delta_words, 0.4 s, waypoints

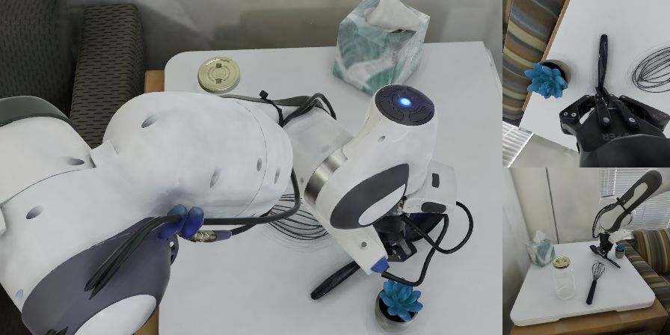R 186 976 522, 4 100 -2, -57 4 82, 12. Camera 1002, 0 82 57, 100 0 0

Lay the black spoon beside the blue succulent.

R down 5 away 6 tipaway 1 ccw 1 tipleft 2 close 12
